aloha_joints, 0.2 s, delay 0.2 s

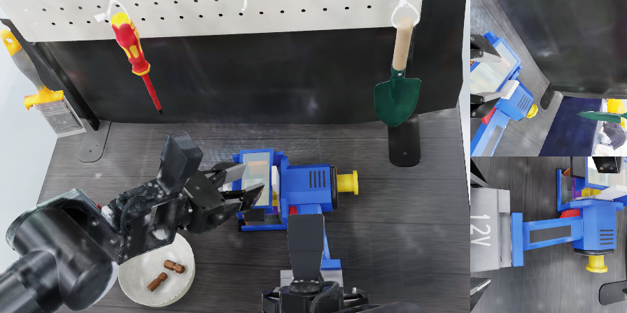R joints -28 -39 72 -93 -89 19 -53, 397 -132 42, 47 2 -88, 5 -100 0, 103. L joints -25 14 -48 -68 23 18 -9, 546 -21 110, 61 -60 -52, -70 -71 1, 40. Camera 154 -200 856, 49 23 -84, 12 -97 -19
[-0.442, 0.250, -0.839, -1.190, 0.393, 0.307, -0.160, 0.37, -0.487, -0.674, 1.260, -1.628, -1.561, 0.331, -0.927, 0.96]

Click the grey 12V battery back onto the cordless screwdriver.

[-0.372, 0.398, -0.794, -1.521, 0.460, 0.468, -0.113, 0.41, -0.487, -0.669, 1.259, -1.629, -1.561, 0.329, -0.917, 1.00]
